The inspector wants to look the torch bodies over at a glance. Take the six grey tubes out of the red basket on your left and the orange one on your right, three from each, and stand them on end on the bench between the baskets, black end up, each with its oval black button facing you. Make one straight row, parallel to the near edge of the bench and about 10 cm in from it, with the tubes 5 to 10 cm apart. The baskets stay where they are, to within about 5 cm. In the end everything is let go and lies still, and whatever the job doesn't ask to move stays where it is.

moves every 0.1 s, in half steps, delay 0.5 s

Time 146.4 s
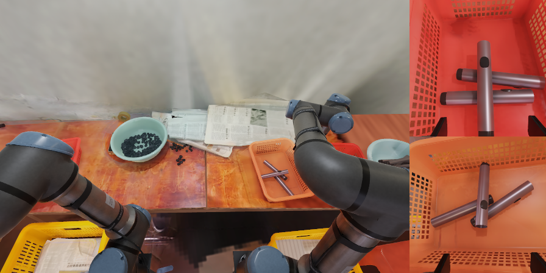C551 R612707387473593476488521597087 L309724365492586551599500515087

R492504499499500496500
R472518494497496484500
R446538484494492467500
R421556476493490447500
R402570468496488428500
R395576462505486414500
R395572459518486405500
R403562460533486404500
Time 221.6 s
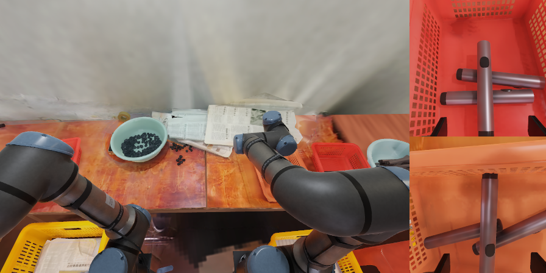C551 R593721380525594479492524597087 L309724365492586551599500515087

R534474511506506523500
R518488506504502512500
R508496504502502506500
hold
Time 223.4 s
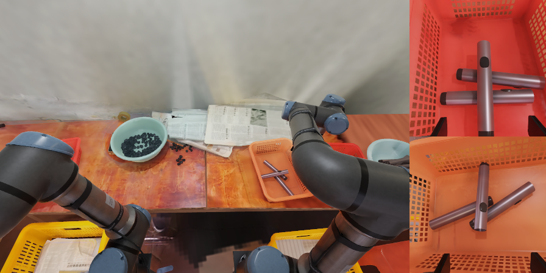C551 R608710386481595474488524596087 L309724365492586551599500515087

R429534470554486420500
R444520478554488436500
R460508486545490454500
R475502492531492472500
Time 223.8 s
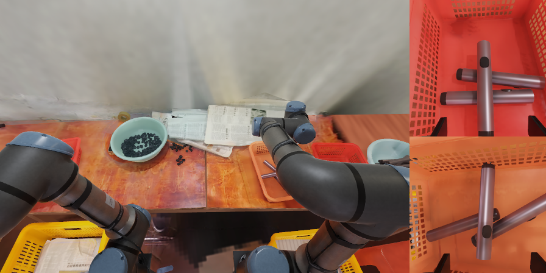C551 R596719382512596474492527596087 L309724365492586551599500515087

R488500494520494484500
R496498498511496491500
R499498498505498496500
hold
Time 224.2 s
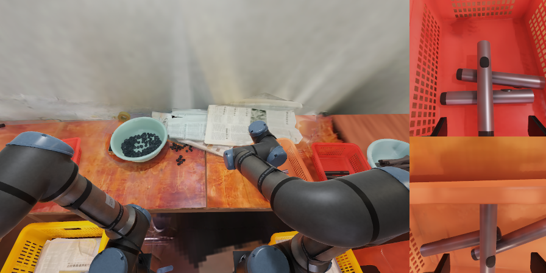C551 R586724378548588497492508599087 L309724365492586551599500515087

hold
hold
hold
hold
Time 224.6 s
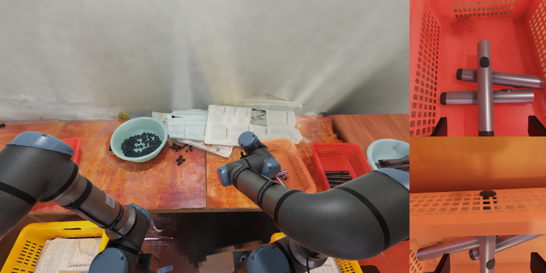C551 R585724377553585505490501600087 L309724365492586551599500515087

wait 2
R503500500497502503500
R511500504488504510500
R522498508474506521500
R534492514460510540500
R549482519453512556500
R565468527451512573500
R583452533455514588500
R598436539467514596500
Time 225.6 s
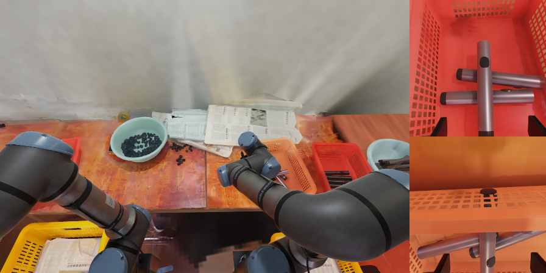C551 R586724378552585502491503600087 L309724365492586551599500515087

R611424542481514598500
R615418541495514592500
R609422536505514579500
R587436528509510559500
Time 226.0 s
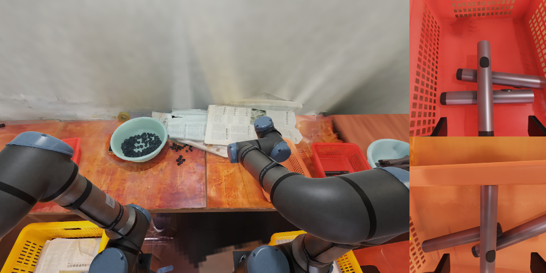C551 R592722380530594481493522597087 L309724365492586551599500515087

R559456519509508539500
R534474511506504523500
R518486506503502513500
R508494504502502506500
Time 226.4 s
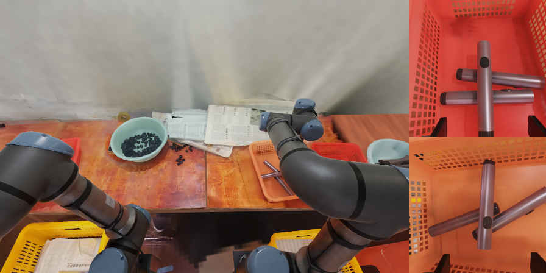C551 R605713385490596473489526596087 L309724365492586551599500515087

hold
hold
hold
hold
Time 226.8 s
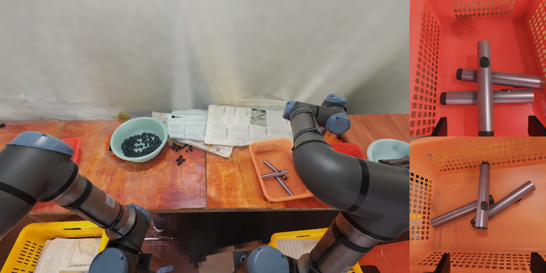C551 R612708386475594476488521597087 L309724365492586551599500515087

hold
hold
hold
hold
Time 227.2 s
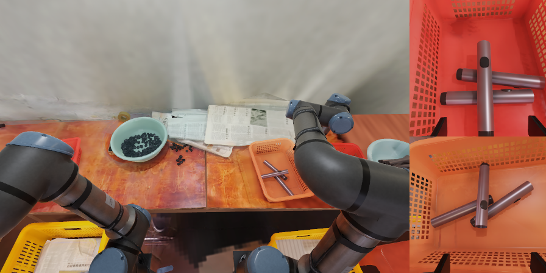C551 R612707387473593477488521597087 L309724365492586551599500515087

R492506496497498497500
R472520491495496484500
R446540484492492468500
R421558476491490448500
R402570468496488428500
R393576460505486414500
R395572459518486405500
R403562460533486404500
R414548464547486408500
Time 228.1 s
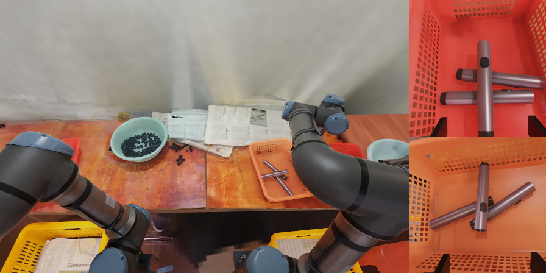C551 R608711386481595474488524596087 L309724365492586551599500515087

R428534471554486420500
R444520478554486436500
R460510486545490454500
R478502492531492472500
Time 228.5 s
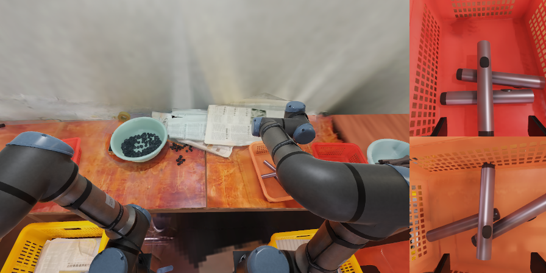C551 R595720381517595476492526596087 L309724365492586551599500515087

R489500496520496484500
R496498498511498491500
R499498498505498496500
hold
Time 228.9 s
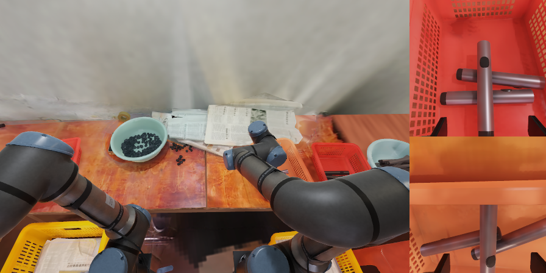C551 R587724378546589494492510599087 L309724365492586551599500515087

hold
hold
hold
R506510501500500500460 L499510506500498500460
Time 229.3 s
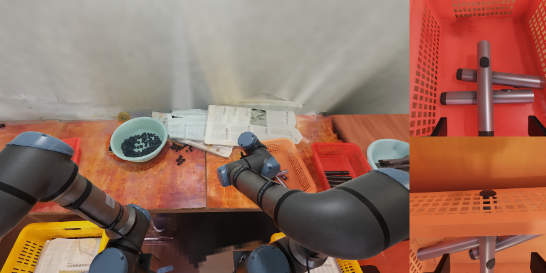C551 R585724377554584505491500600087 L309724365492586551599500515087

R513518503500500500460 L499520511500498500460
R517526502500500500460 L497526515500498500460
R521532501 L499532518
R521532501500502500466 L499532518500500500468
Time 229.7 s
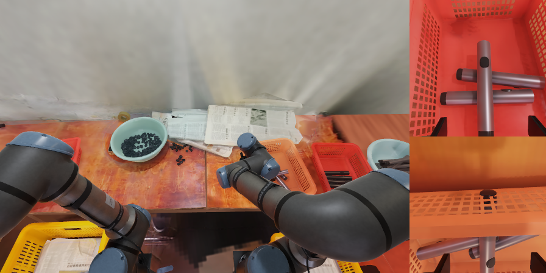C551 R585724377554584506490500600087 L309724365492586551599500515087

R521530501498502501482 L498532517500500500483
R518528501 L498528517
R516526500 L497526515
R513524500 L499522514
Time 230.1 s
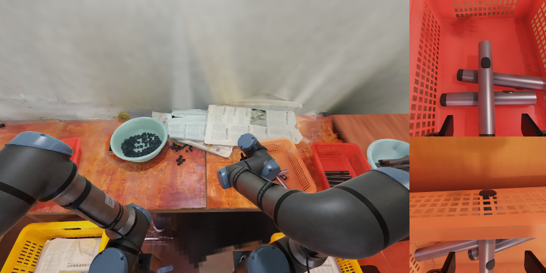C551 R586726378554584506490500599060 L308726366492586551599500516060

R513522500 L497520513
R510520500 L499518511
R510518500 L498518510
R510516500 L498514510
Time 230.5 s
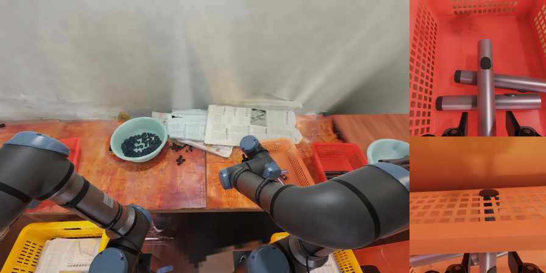C551 R588729378554584506490500600043 L308730368492586551599500516044

R507514499 L498514510
R507512499500500500460 L498510507500500500460
R504508499500500500460 L498506504500500500460
R503506500500500500460 L500504503500500500460
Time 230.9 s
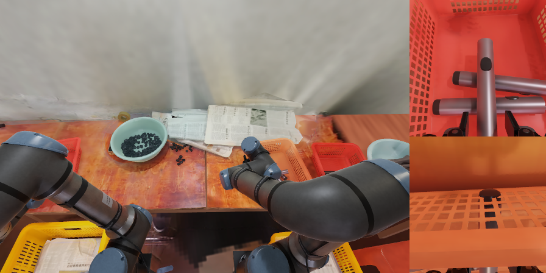C551 R590732378554584505490500600043 L308732370492586551599500516044

R503504500
R502504499499500498468 L500502503500500500469
R502504499499500498478 L498502501500500500478
R502496499500500500478 L500496500500500500478
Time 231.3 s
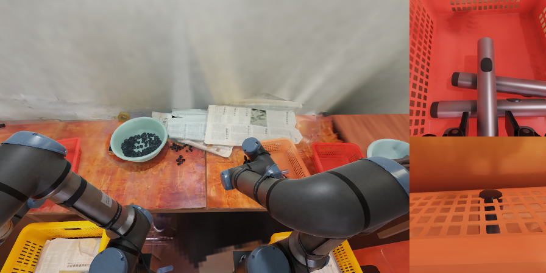C551 R590733378554584505490500600043 L308733370492586551599500516044

R500490497500500500478 L500490500500500500478
R500478497 L502480499
R499468498 L502472499
R498458501 L500462500
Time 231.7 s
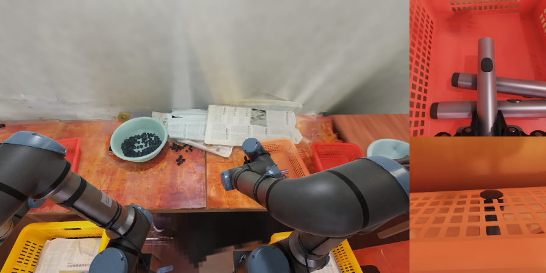C551 R591733378554584506490500600022 L308734371492586551599500516023

R497454503 L500456500
R497450503 L500454500
R498450501 L500452500
R498448501500490500490 L500452500
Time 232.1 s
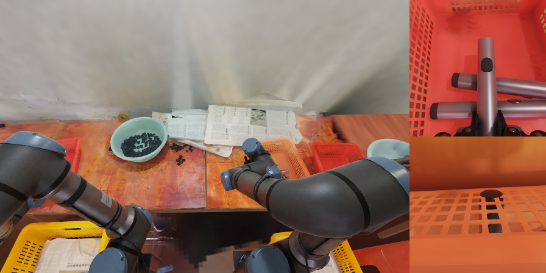C551 R591732378554584505490500600022 L308733371492586551599500516023

R498448504500482500490 L500452500
R498448504500474500490 L500452500
R498448504500470500490 L500452500
R498450501500466500490 L499452498
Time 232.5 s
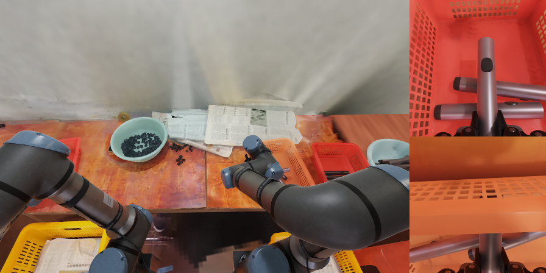C551 R591727378554584505490500600022 L308729371492586551599500516023

R498450501500466500490 L499452498
R498450501500464500490 L499452498
R498450501500464500490 L500452500
R497450503500464500490 L500452500
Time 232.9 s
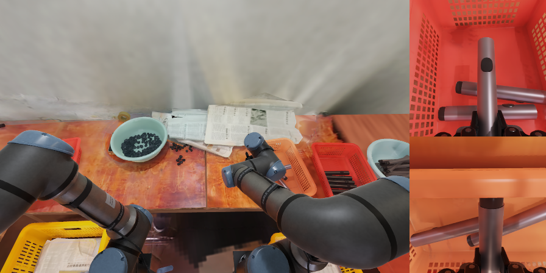C551 R591721378554584509483500598022 L308723371492586551599500516023

R497450503500466500490 L500452500
R497450503500466500490 L500452500
R498450501500466500490 L500452500
R498450501500466500490 L502452499
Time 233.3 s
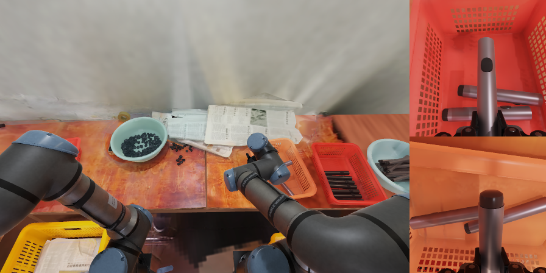C551 R591715378552584517468500595022 L308718371492586551599500516023

R498450501501466502490 L502452499
R497462500501474502490 L502462499
R497474500500482503490 L500472500
R497486500498490501490 L499482498
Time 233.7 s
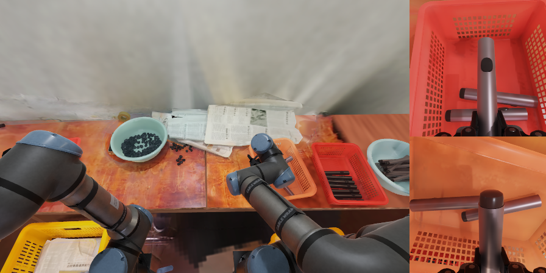C551 R591710379549584524456500590022 L308713371492586551599500516023

R497494500 L499488498
R497496500 L500492500
L502494499
L502494499
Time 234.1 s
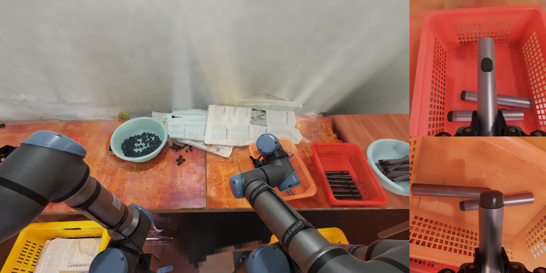C551 R591703379545584531444500583022 L308708371492586551599500516023

L502496499
hold
hold
hold
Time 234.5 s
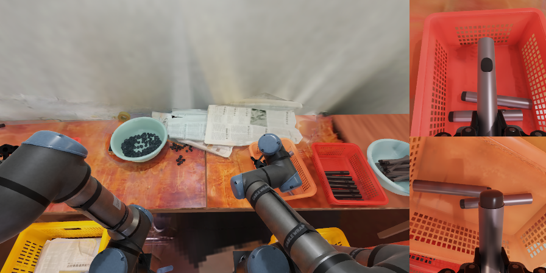C551 R591703379545584531442501582022 L308707371492586551599500516023

hold
hold
hold
hold
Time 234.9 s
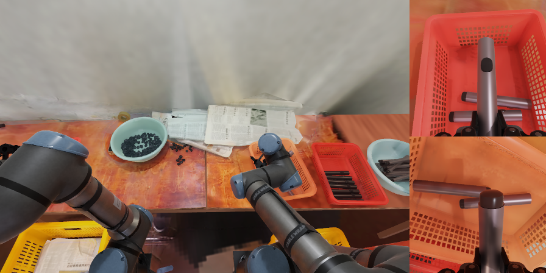C551 R590703379544584531442501581022 L308706371492586551599500516023

hold
L501500502500500497490
L515498506501496494490
L536496512501492486490
L563492521502488477490
L594488530504482466490
L621484536503476456490
L648480540500470446490
L672476541498466437490
L695472540495462430490
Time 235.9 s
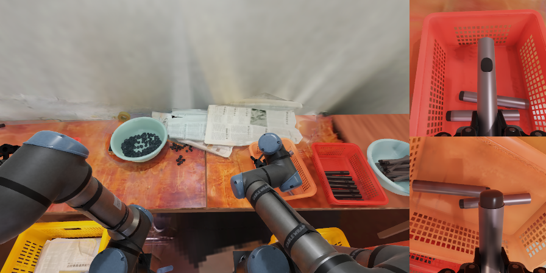C551 R590702379544584531442500582022 L310707372494586551598496518023

L715468537491458422490
L733464530487454418490
L745460523481450413490
L756458514474448411490
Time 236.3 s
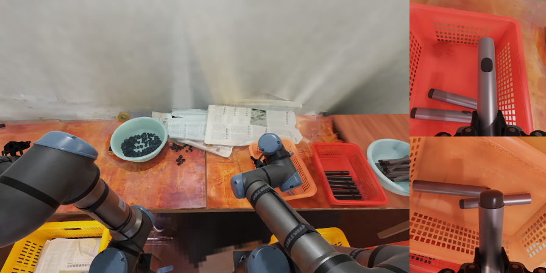C551 R590703379544584531442500582022 L323705375503585552594480527023

L763456503467448408490
L701466500472460430490
L703464490468460428490
L705462483462460428490
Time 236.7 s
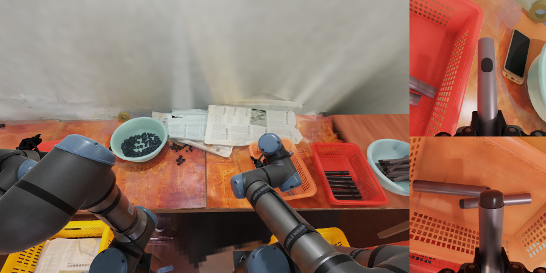C551 R590703379544584531442501582022 L348702380521583551578454543023

L723458474456456423490
L734456465447454419490
L735454456442456419490
L727454450439458421490
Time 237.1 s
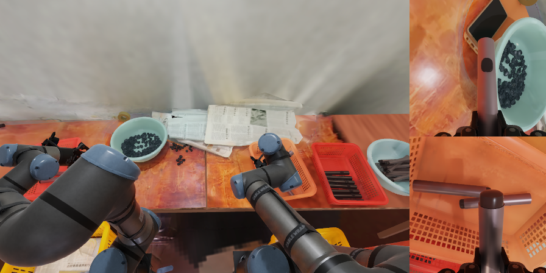C551 R590703379544584531442501582022 L377697381540578549547437562023

L713456446437460425490
L697458441437464432490
L678462441440468438490
L660466443443472446490
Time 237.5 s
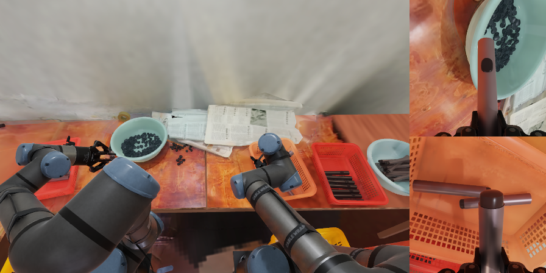C551 R590703379544584531442501582022 L406691378557569544509442581023

L638470448447476453490
L614474454456480461490
L589480461462484469490
L564486471472490479490
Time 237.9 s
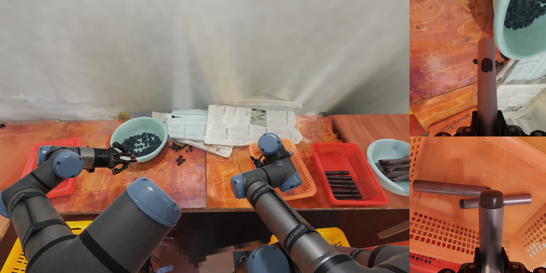C551 R590703379544584531442501582022 L431686371571560537480466592023

L542492482481494487490
L524496488491496492490
L513498494495498497490
L507498497
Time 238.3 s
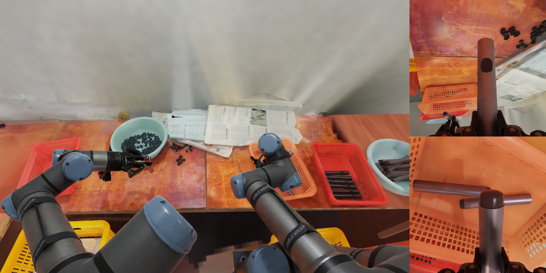C551 R590703379544584531442501582022 L447683365578553533467491594023

L503498497
L503500497
hold
hold
